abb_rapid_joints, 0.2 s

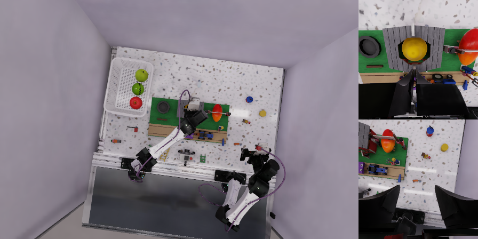R joints -27 48 62 -61 -27 -25, 207 -337 237, 74 11 -66, 14 -99 -1, 84. L joints -45 118 109 -60 -20 -42, 350 6 136, 48 1 -88, 2 -100 -1, 5. Camera 274 52 1429, 4 1 -100, 13 -99 -1
T_ROB_R: MoveAbsJ [-27.2,47.9,61.9,-61.2,-26.8,-24.6], vmax, fine, tool0;
T_ROB_R: g_MoveTo 83.7;
T_ROB_L: MoveAbsJ [-44.8,118.1,109.3,-60.4,-20.3,-42.0], vmax, fine, tool0;
T_ROB_L: g_MoveTo 4.8;

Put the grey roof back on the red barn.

T_ROB_R: g_MoveTo 83.6;
T_ROB_L: MoveAbsJ [-44.8,117.8,105.9,-57.2,-20.3,-42.4], vmax, fine, tool0;
T_ROB_L: g_MoveTo 0.0;
